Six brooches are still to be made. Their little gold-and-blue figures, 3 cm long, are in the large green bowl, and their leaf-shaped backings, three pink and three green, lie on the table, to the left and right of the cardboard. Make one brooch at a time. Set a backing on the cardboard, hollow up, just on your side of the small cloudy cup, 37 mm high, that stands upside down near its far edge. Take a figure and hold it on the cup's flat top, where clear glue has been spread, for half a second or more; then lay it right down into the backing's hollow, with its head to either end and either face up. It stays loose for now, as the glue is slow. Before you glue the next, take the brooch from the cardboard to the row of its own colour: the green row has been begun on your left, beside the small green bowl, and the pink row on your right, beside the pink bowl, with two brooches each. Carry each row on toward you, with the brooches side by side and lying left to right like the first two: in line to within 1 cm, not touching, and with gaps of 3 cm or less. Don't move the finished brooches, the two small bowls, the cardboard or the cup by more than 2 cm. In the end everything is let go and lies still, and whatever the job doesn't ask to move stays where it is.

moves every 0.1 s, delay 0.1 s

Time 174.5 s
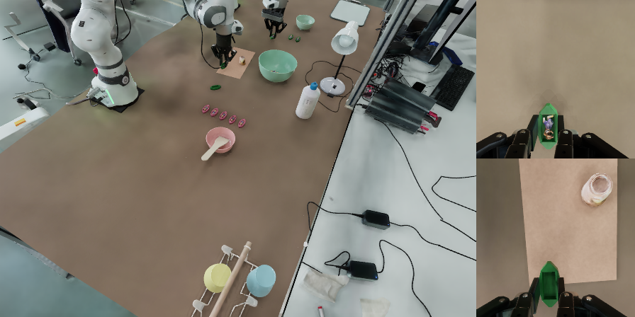C555 R494707550501600499592499462025e422561500 L568710632499600503410498544025e527557696

R518508542 L525495527497499499490
R520509543501502501490 L527495527497499499490
R521509542501503501490 L526495526
R522509541500503501490 L526495525
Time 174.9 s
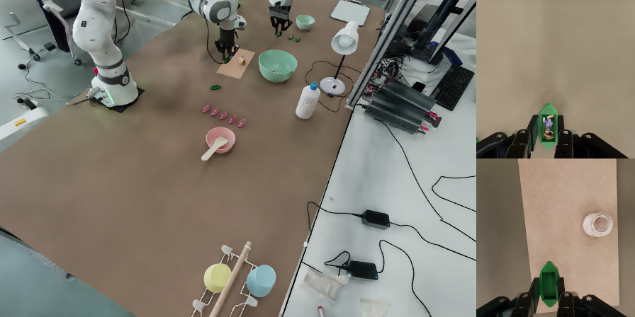C555 R497706561501600500591499459025e426565504 L577710639499600503411498545025e529557699

R520509538 L525495523
R518513533500502501490 L521499518497498500490
R516516528 L517503513
R514517523 L513506509
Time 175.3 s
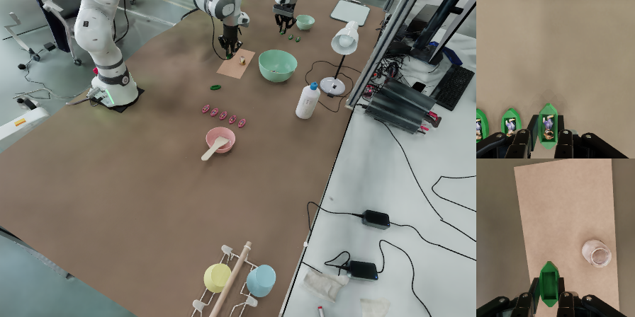C555 R501707570501600499590499457025e430569508 L584710646500600502411499545025e531557701

R512517520 L511508506
R510515517 L509509504
R508515514 L507512502
R507515511 L506513500
